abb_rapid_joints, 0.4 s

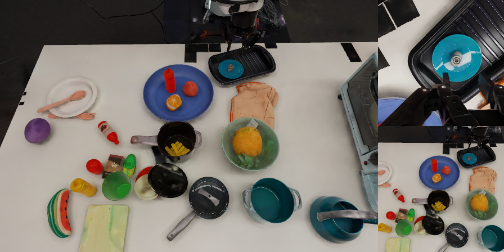R joints -7 -10 6 -157 1 148 23, 393 -4 110, 0 0 -100, 43 90 0, 42. Camera 976 -170 661, -45 0 -89, 0 100 0
MoveAbsJ [-6.6,-10.1,6.1,-157.3,1.4,148.3,23.1], vmax, fine, tool0;
g_MoveTo 42.1;

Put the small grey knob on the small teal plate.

Stop;
